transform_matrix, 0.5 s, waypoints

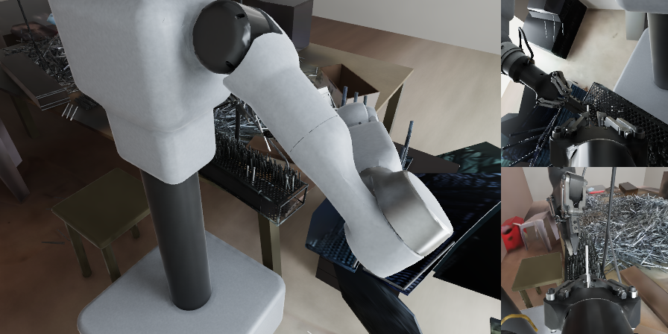R 271 -76 757, 11 87 -49, 98 -17 -9, 3. L 254 -43 800, -6 -57 -82, -47 74 -48, 15. Camera -432 -549 1324, 63 46 -63, 60 -80 0
right matrix: 0.161 0.981 0.106 0.271 0.470 -0.171 0.866 -0.076 0.868 -0.090 -0.489 0.757; gripper: 0.003
left matrix: -0.882 -0.467 -0.059 0.254 -0.355 0.743 -0.568 -0.043 0.309 -0.480 -0.821 0.800; gripper: 0.015

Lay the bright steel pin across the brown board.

right matrix: 0.597 0.765 0.242 0.398 0.496 -0.589 0.638 -0.032 0.631 -0.261 -0.731 0.753; gripper: 0.000
left matrix: -0.891 -0.448 -0.073 0.250 -0.399 0.849 -0.347 -0.039 0.217 -0.280 -0.935 0.753; gripper: 0.016
